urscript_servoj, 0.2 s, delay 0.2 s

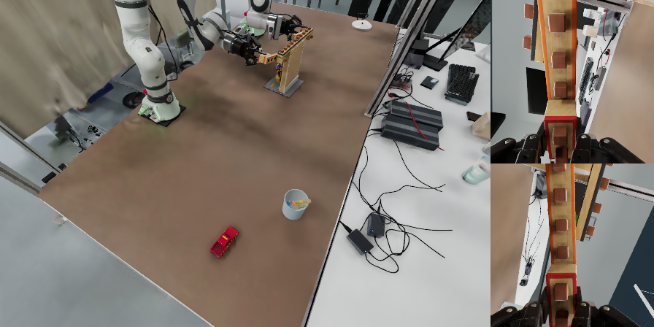R joints 66 8 3 -145 -98 95 47, 413 -195 271, 98 -19 -1, 6 27 96, 32. L joints -40 11 -18 -146 108 100 -77, 471 242 230, 97 22 -9, -4 -22 -97, 32. Camera 850 -1135 850, -29 50 -82, 87 49 -1
servoj([1.1518, 0.1381, 0.0458, -2.5262, -1.7124, 1.6503, 0.8138]) # right
rq_move(162) # right
servoj([-0.6947, 0.1870, -0.3165, -2.5446, 1.8828, 1.7384, -1.3517]) # left
rq_move(162) # left

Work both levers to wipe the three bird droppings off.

servoj([1.1583, 0.1347, 0.0481, -2.5148, -1.7103, 1.6233, 0.6474]) # right
rq_move(254) # right
servoj([-0.7116, 0.1867, -0.3162, -2.5520, 1.8928, 1.6770, -1.2007]) # left
rq_move(254) # left
